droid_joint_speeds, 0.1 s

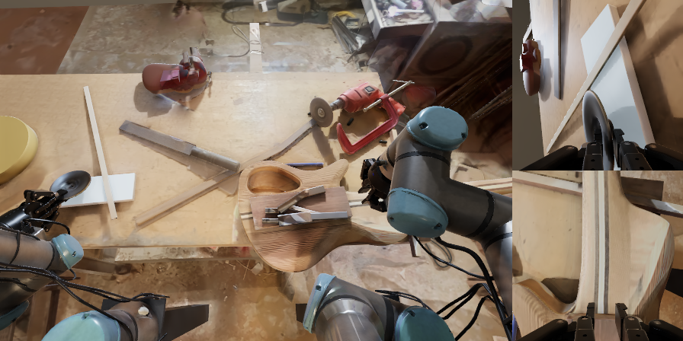R joints 68 -116 138 -114 -91 -118, 313 -297 132, 2 -3 -100, -99 -12 -1, 25. L joints 130 -62 150 -219 -131 -53, 348 545 59, 80 -18 -58, -56 13 -82, 15. Camera 77 1 757, 45 -2 -90, -1 -100 1

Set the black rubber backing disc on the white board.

[0.00, 0.00, 0.00, 0.00, 0.00, 0.00, 0.72, 0.00, 0.00, 0.00, 0.00, 0.00, 0.00, 0.47]
